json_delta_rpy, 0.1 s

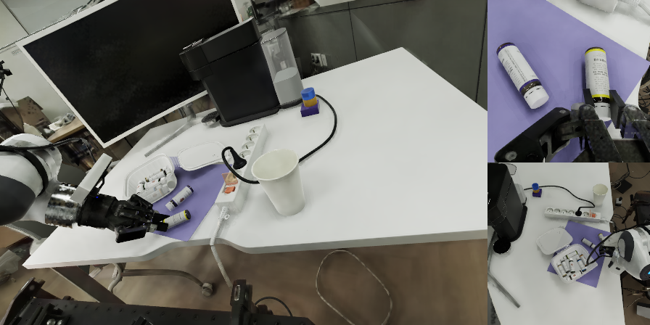R 347 2 22, 27 -65 -71, -92 -39 0, 22. Camera 38 -423 357, 76 40 -52, 22 -90 -38

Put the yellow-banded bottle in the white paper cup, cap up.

{"arm": {"position": {"x": 0.7, "y": -3.0, "z": 20.5}, "rotation": {"roll": 1.7, "pitch": 1.0, "yaw": -1.4}, "grip": 0.00}}
